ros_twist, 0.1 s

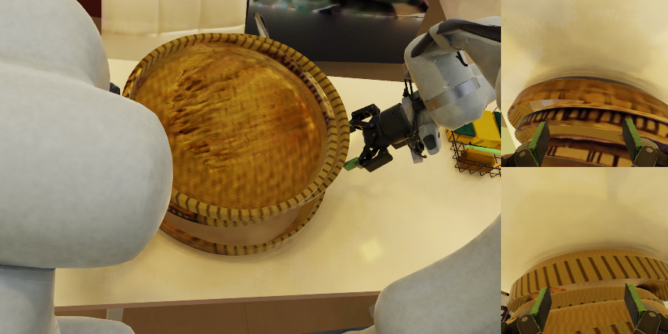R 445 -329 91, 3 58 -81, -99 12 5, 88. L 380 141 116, 4 -49 -87, 92 35 -16, 87. Camera -118 201 942, 50 -30 -81, -16 -95 25

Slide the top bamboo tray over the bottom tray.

right_twist: {linear: {x: 0.117, y: 0.007, z: 0.044}, angular: {x: -0.19, y: -0.06, z: 0.43}}
right_gripper: {position: 0.088}
left_twist: {linear: {x: -0.055, y: -0.035, z: 0.076}, angular: {x: 0.32, y: 0.00, z: 0.25}}
left_gripper: {position: 0.087}
